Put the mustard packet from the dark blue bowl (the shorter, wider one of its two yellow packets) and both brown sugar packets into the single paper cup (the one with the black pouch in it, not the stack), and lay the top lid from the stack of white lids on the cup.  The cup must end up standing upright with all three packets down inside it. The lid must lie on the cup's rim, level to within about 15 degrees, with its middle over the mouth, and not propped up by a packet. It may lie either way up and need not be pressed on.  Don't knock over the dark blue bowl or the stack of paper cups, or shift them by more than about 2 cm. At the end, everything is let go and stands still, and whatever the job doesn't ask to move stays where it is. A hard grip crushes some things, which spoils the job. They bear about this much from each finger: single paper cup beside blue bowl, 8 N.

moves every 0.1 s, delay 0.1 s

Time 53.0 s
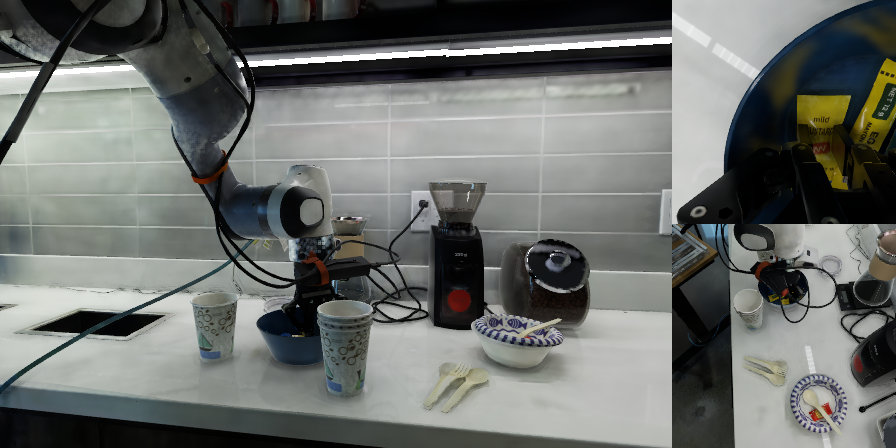C505 R493579435505600503409506460021e435454346

R498502498499500500479
R498502498
R498502498
R499502498
R499502498
R499502498
R499502498
R499502498
R499502498
R499502498
R499502498
R500502498
R500502498
R498486498
R497470497
R491451499497501499490
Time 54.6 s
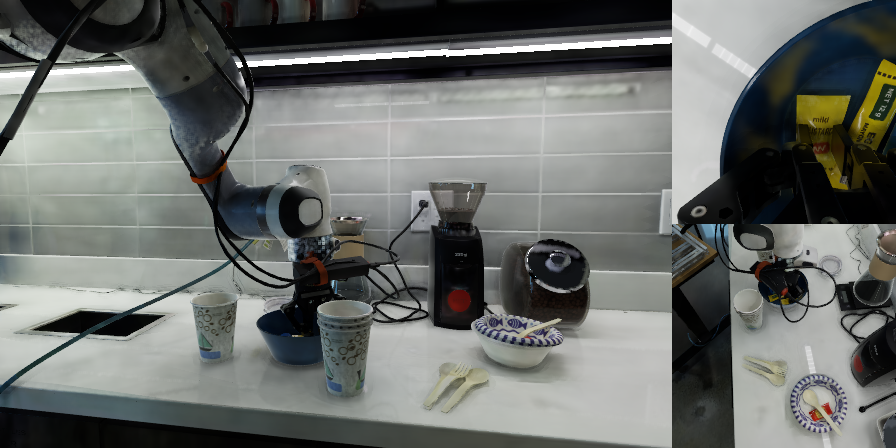C505 R493578435505600503409506459021e433452346

R486434501494503499490
R477423505490505498490
R472418509487507498490
R466421510485509497490
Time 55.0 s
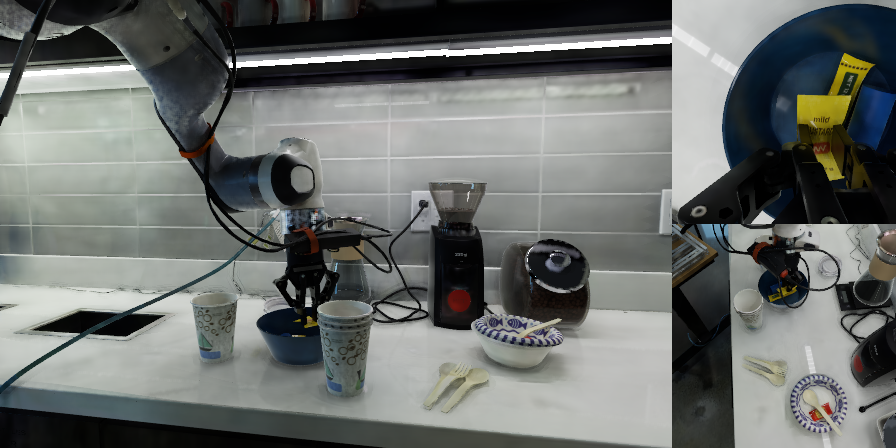C505 R486561435506600494408503461021e427448344

R463427509484509496490
R462446504484509495490
R462462500485509495490
R463474497486508496490
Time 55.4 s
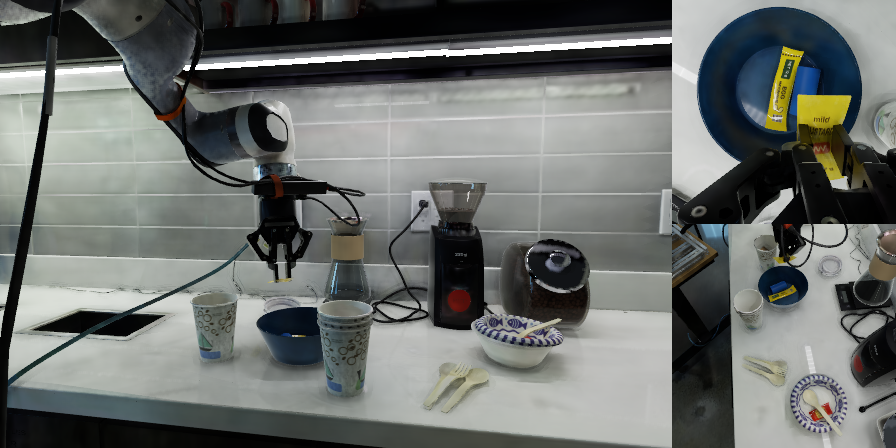C505 R472543436508597478405501468021e420445345

R477483498490506497490
R477488497491506497490
R474491495490507496490
R468493494489508496490
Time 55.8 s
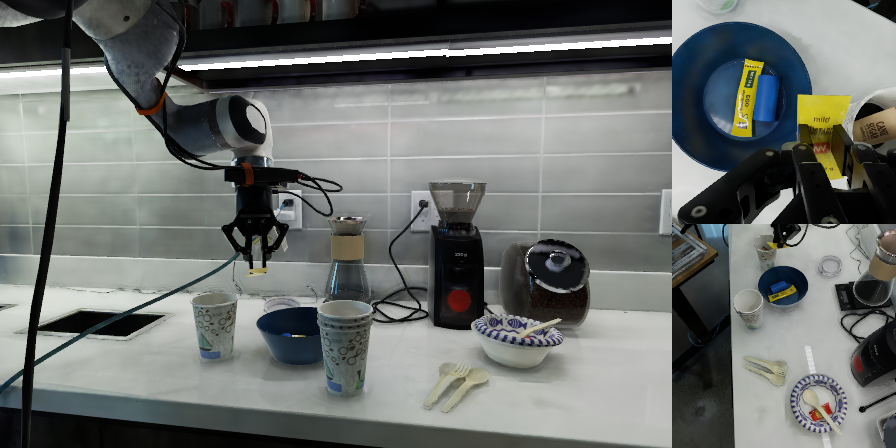C505 R462541433509594467404499473021e417445347

R473494498490506496490
R476496500492505497490
R481497500493505497490
R485497500494505498490
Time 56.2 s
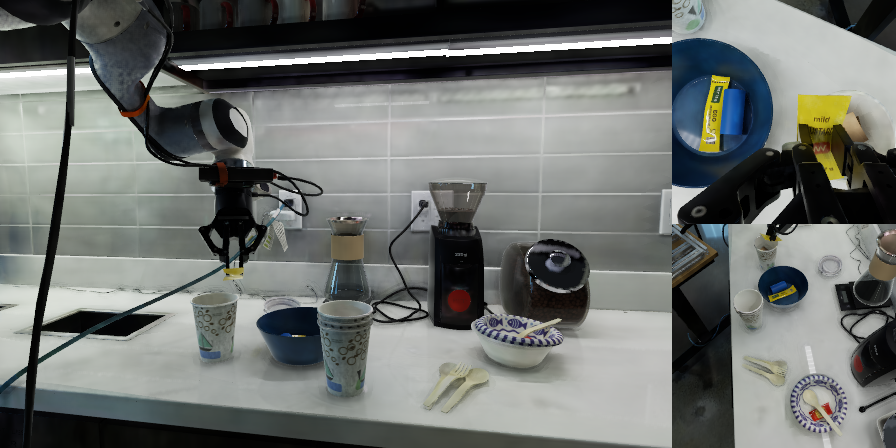C505 R452541430509591458403499477021e415445348

R488497501495504498490
R490496502496503498490
R491496503496503498490
R492495503496503498490
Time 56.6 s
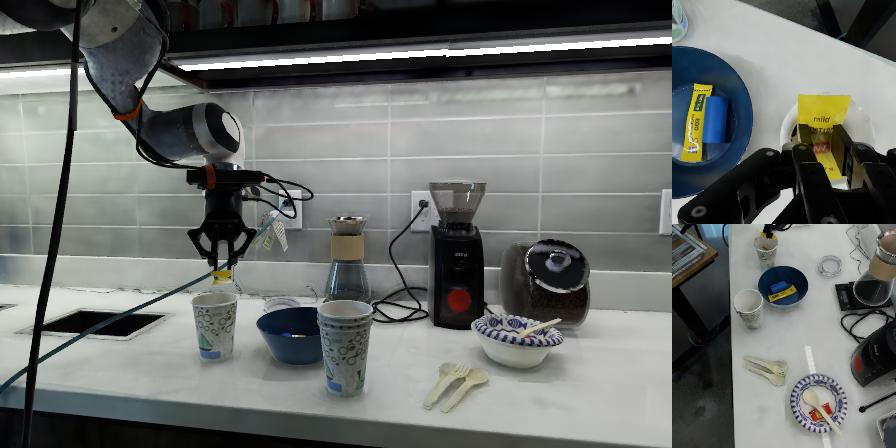C505 R447542429509589455402499479021e414446349

R493495503497503498490
R494495504497503498490
R494495504497503498490
R496495504498502499490
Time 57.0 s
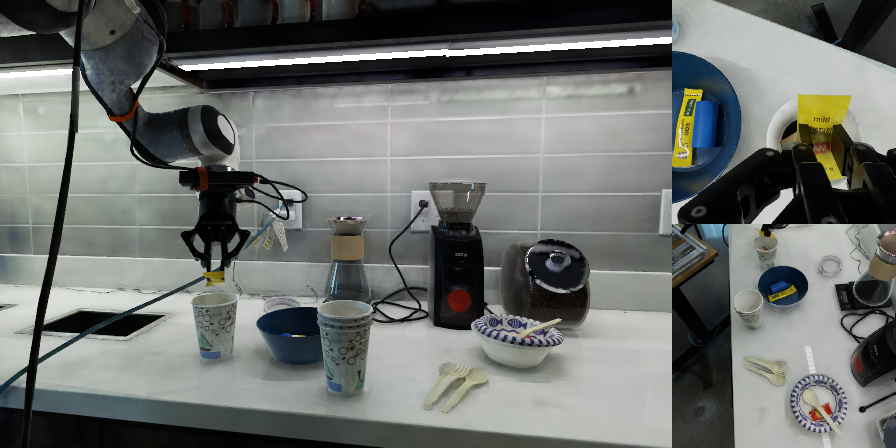C505 R445543428509587452402499480021e413446350

R498495505
R500494505
R501494505
R501494505
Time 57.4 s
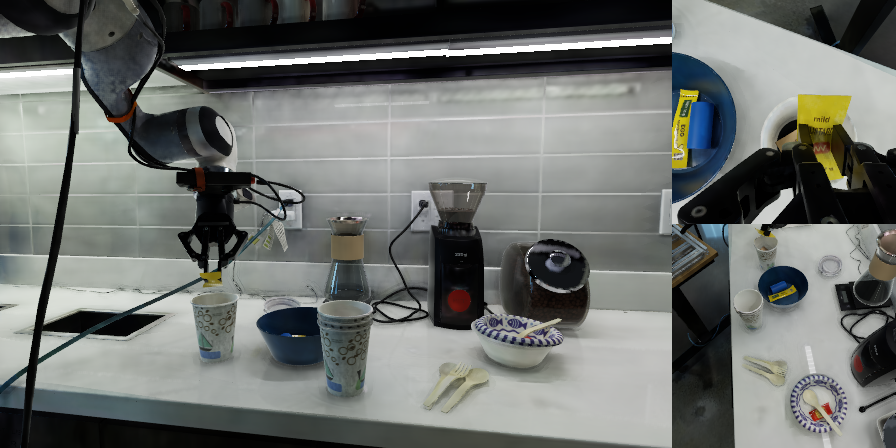C505 R444543428509587452402499480021e413446350

R502494506
R502496505
R503498504
R502500502
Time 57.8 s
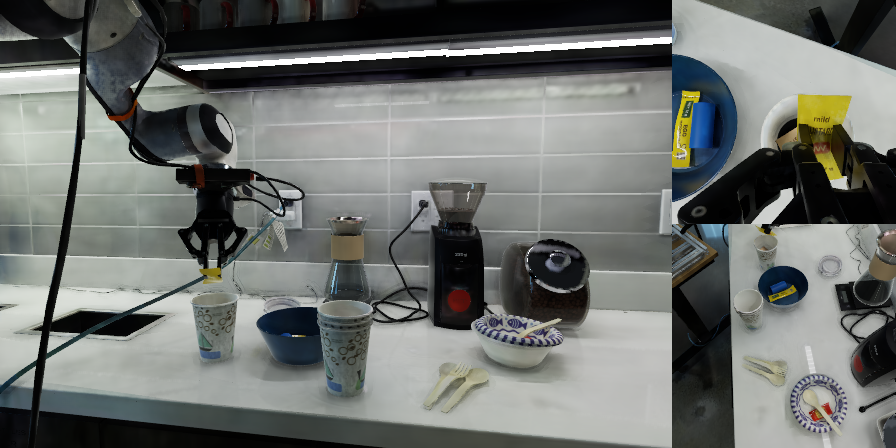C505 R444541429509587451402500481021e413447351

hold
hold
hold
hold
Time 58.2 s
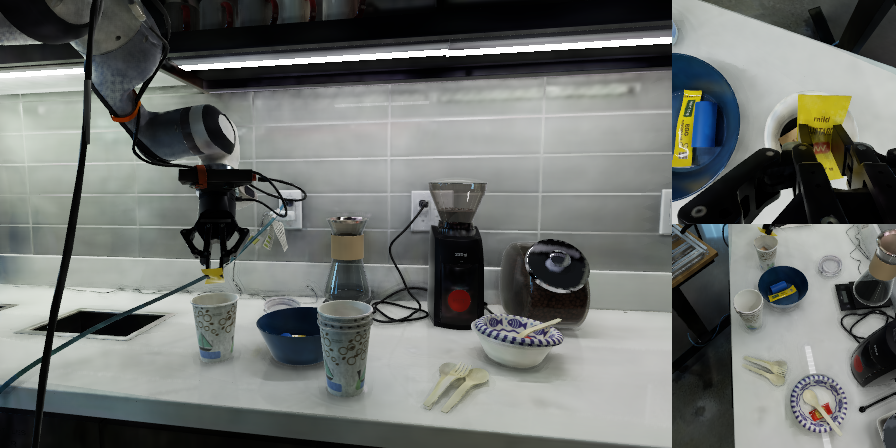C505 R444542429509587451402500482021e414448352

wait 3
R502502492493500498490
R503504485486501496490
R502515487487501497490
R500524495490500498490
R500523500494500499490
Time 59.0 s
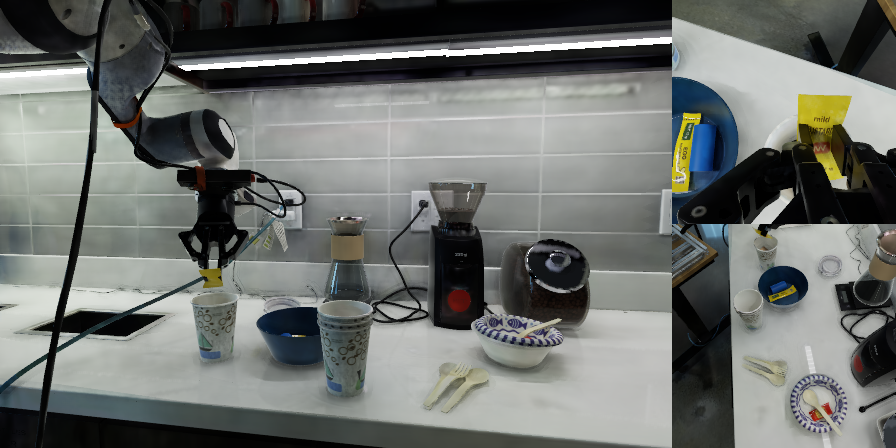C505 R445544425511580441402500482021e415450355

R501521501497500499490
R501516502
R501513503
R501512504
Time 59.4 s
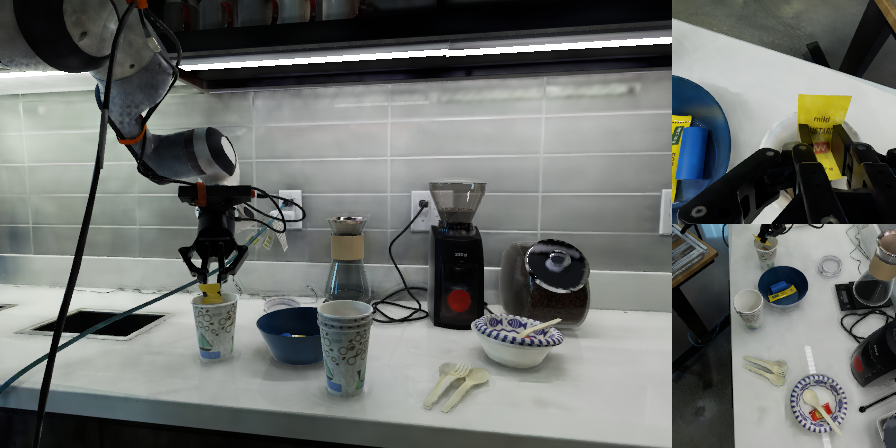C505 R444549424511578438402500483021e416453358

R501513504
R502512505
R502513505
R502514505
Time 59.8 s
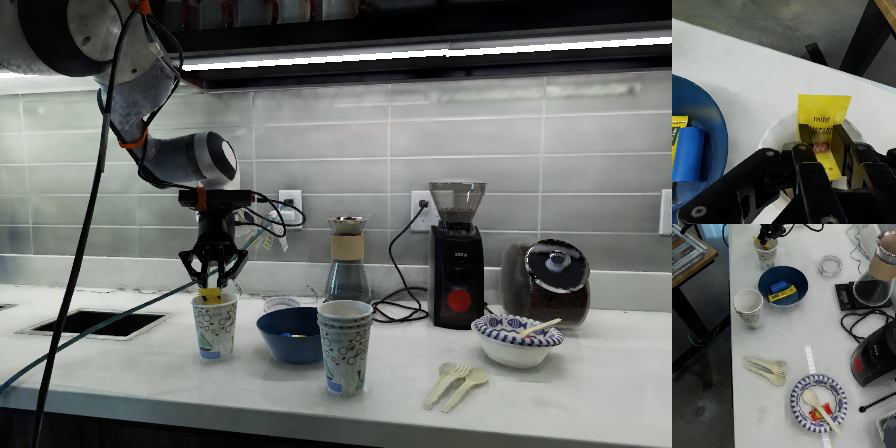C505 R444551424510578438401499483021e416454359

R502514505
R502512504
R502509504
R502507504502499499514
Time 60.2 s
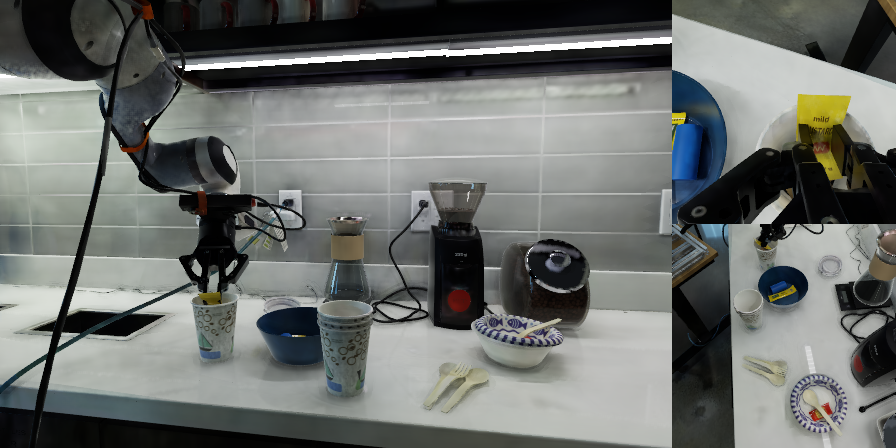C505 R444553424510578438401499483021e416454359

R502506504502499499507
R501506504502499499507
R501505502502499499507
R500504500
